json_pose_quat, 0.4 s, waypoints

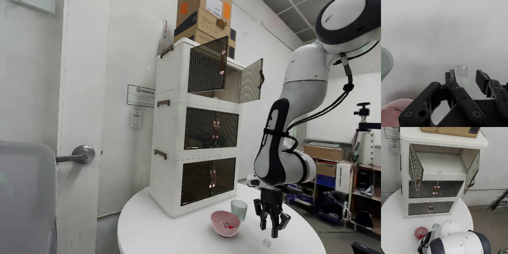R 428 -26 57, 0 1 -100, -99 15 0, 40. Camera 148 564 442, 82 -57 -2, -57 -82 7
{"arm": {"position": [0.428, -0.026, 0.057], "rotation": [0.001, -0.653, 0.757, 0.003], "gripper": 0.040}}

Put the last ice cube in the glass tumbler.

{"arm": {"position": [0.431, -0.026, 0.017], "rotation": [-0.002, -0.641, 0.767, 0.000]}}
